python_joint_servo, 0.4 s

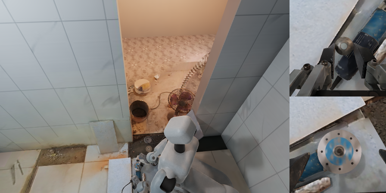R joints -46 68 -45 103 80 -22 72, 327 26 131, 44 9 -89, 20 -98 0, 101. L joints 48 -23 49 -119 -72 15 -40, 267 201 133, 43 -16 -89, -35 -94 0, 27. Camera -31 517 1768, 35 -60 -72, -87 -50 0
right.servo_j([-0.795, 1.186, -0.778, 1.799, 1.393, -0.393, 1.250])
right.gripper.move(0.101)
left.servo_j([0.840, -0.401, 0.857, -2.068, -1.260, 0.255, -0.705])
left.gripper.move(0.027)

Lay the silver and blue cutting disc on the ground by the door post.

right.servo_j([-0.797, 1.213, -0.796, 1.729, 1.359, -0.361, 1.209])
left.servo_j([0.843, -0.403, 0.855, -2.070, -1.258, 0.250, -0.705])
left.gripper.move(0.012)
